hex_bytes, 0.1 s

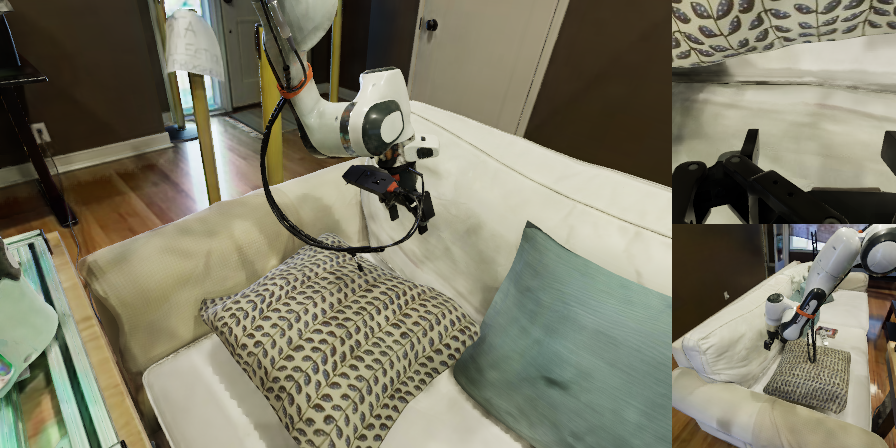R 188 475 697, 30 95 -4, -53 20 82, 89. Camera 848, 3 56 83, 100 -5 0

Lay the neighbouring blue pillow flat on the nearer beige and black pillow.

7A17717928717A3938000
